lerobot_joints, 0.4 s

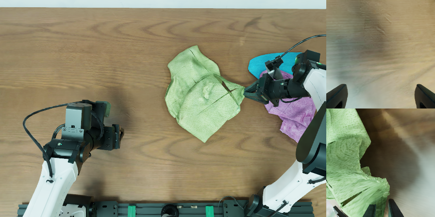R joints -18 112 75 -56 -44 -2, 364 -248 84, 20 67 -71, -23 -67 -70, 10. L joints -7 60 32 -35 17 -4, 235 179 91, 42 -32 -85, -15 -95 28, 67. Camera 20 36 908, 33 -2 -94, -1 -100 2
{"right_j1.pos": -18.1, "right_j2.pos": 112.1, "right_j3.pos": 75.3, "right_j4.pos": -55.6, "right_j5.pos": -44.3, "right_j6.pos": -1.7, "right_grip.pos": 11, "left_j1.pos": -7.1, "left_j2.pos": 59.9, "left_j3.pos": 32.1, "left_j4.pos": -34.9, "left_j5.pos": 17.4, "left_j6.pos": -4.4, "left_grip.pos": 74}

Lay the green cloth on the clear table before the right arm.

{"right_j1.pos": -15.5, "right_j2.pos": 110.9, "right_j3.pos": 65.2, "right_j4.pos": -46.6, "right_j5.pos": -46.4, "right_j6.pos": -6.1, "right_grip.pos": 0, "left_j1.pos": -8.3, "left_j2.pos": 75.0, "left_j3.pos": 43.6, "left_j4.pos": -34.9, "left_j5.pos": 27.0, "left_j6.pos": -5.5, "left_grip.pos": 70}
